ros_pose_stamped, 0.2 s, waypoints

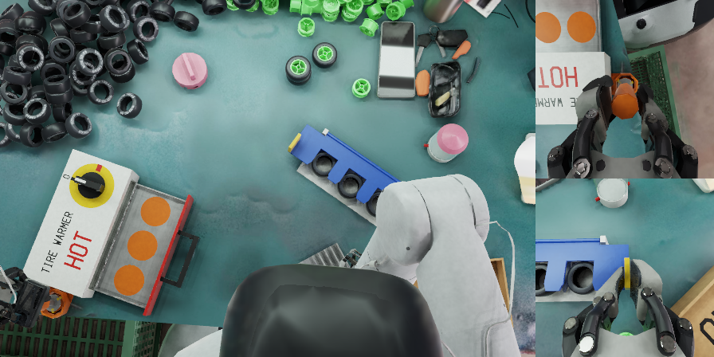R 316 -227 57, 71 -44 -56, -53 -85 0, 6. L 122 430 126, -15 -53 -83, -97 26 1, 27. Camera 167 31 1299, 17 1 -99, 7 -100 0
right_pose: {position: {x: 0.3163, y: -0.2269, z: 0.0568}, orientation: {x: 0.849, y: -0.241, z: 0.453, w: 0.130}}
right_gripper: {position: 0.0064}
left_pose: {position: {x: 0.1218, y: 0.4302, z: 0.1260}, orientation: {x: 0.583, y: -0.759, z: 0.173, w: 0.233}}
left_gripper: {position: 0.0271}

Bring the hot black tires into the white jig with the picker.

right_pose: {position: {x: 0.3165, y: -0.2269, z: 0.0569}, orientation: {x: 0.848, y: -0.241, z: 0.453, w: 0.130}}
right_gripper: {position: 0.0000}
left_pose: {position: {x: 0.1219, y: 0.4301, z: 0.1252}, orientation: {x: 0.583, y: -0.759, z: 0.173, w: 0.233}}
left_gripper: {position: 0.0498}
